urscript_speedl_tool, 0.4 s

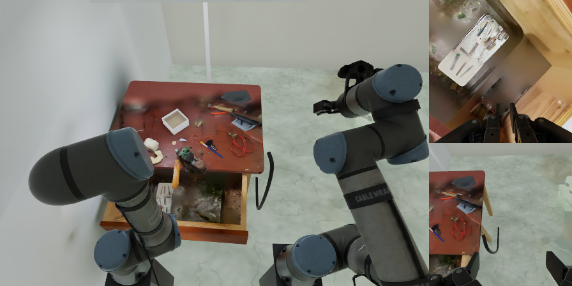R 353 629 535, 1 87 50, 100 2 -5, 88. L -371 1072 528, -12 99 -9, -74 -15 -65, 16. Camera 1068, -2 83 56, 100 2 0

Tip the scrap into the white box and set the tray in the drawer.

speedl(in_tool([0.000, 0.000, 0.000, 0.00, 0.00, 0.00]), a=5) # right
rq_move(0) # right
speedl(in_tool([0.004, 0.000, 0.001, 0.00, -0.01, 0.06]), a=5) # left
rq_move(209) # left
